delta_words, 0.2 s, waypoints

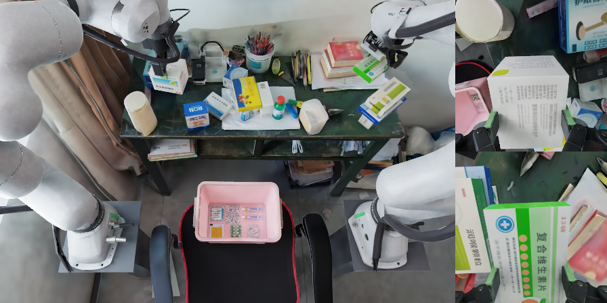R 530 890 789, 0 100 -1, -63 1 77, 75. L -204 834 722, 0 100 -1, 22 1 97, 76. Camera 1083, 0 90 44, 100 1 0

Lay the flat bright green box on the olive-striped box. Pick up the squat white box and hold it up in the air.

R right 17 up 2 near 34 tipaway 0 close 40 L right 35 up 13 away 2 ccw 1 close 40
